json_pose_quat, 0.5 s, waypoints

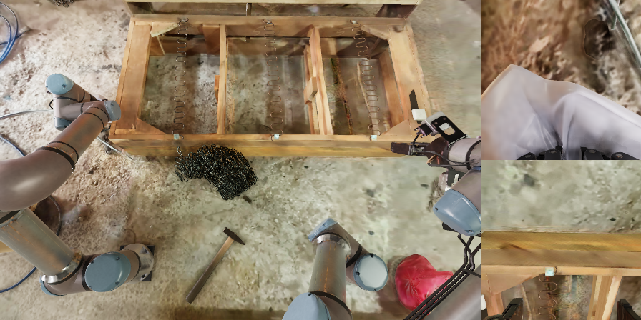R 371 -490 412, 45 2 -89, 0 100 2, 88. L 671 660 44, 17 8 -98, -40 92 0, 17. Camera 137 4 1044, 28 -1 -96, 0 -100 1
{"right": {"position": [0.371, -0.490, 0.412], "rotation": [0.229, 0.003, 0.973, 0.009], "gripper": 0.088}, "left": {"position": [0.671, 0.660, 0.044], "rotation": [0.093, -0.202, 0.975, 0.020], "gripper": 0.017}}

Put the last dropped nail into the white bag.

{"left": {"position": [0.645, 0.657, 0.138], "rotation": [0.081, -0.147, 0.985, 0.034]}}
